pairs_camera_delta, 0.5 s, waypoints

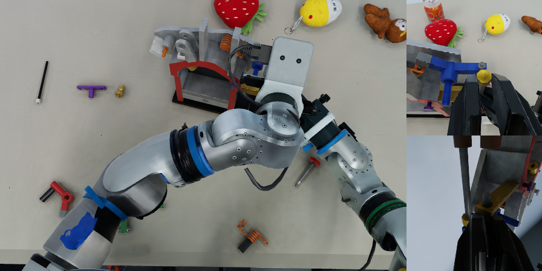R 124 -88 579, -62 -76 20, -78 59 -22, 5. L 120 -100 532, 20 -61 77, 97 21 -8, 12. Camera 663, 0 -36 -93

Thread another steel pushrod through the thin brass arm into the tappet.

R: position x=+0 y=+0 z=+1 rotation rx=-0.7 ry=+0.0 rz=+0.1 grip=+15 | L: position x=+0 y=-1 z=+0 grip=-12
